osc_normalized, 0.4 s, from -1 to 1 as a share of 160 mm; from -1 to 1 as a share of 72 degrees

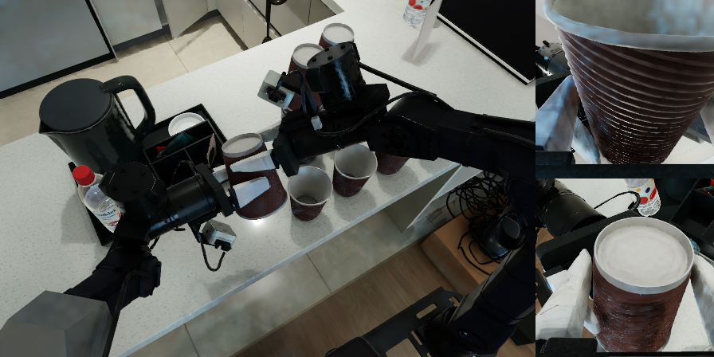R 363 -99 287, 41 78 -47, 70 -60 -39, 65. L 345 -94 253, 3 -100 0, 84 3 -55, 79. Camera 81 18 736, 44 -24 -87, -47 -88 0

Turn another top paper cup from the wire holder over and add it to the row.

[-0.001, 0.002, 0.001, 0.000, 0.000, 0.000, -0.27, 0.001, 0.000, -0.002, 0.000, 0.000, 0.000, -0.47]
